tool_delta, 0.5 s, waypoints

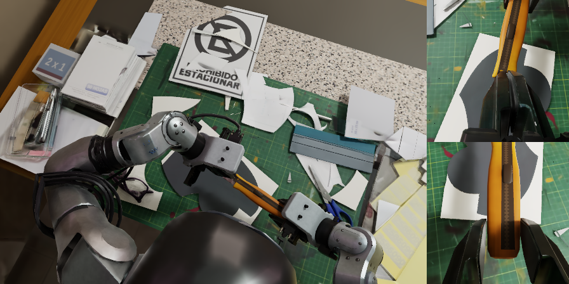R 130 645 54, -60 69 41, 57 1 82, 28. L 34 609 118, 62 71 -32, -43 -3 -90, 0. Camera 718, 0 96 29, 100 0 0

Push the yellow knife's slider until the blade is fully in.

R517508514509499491472 L499498499501500501500
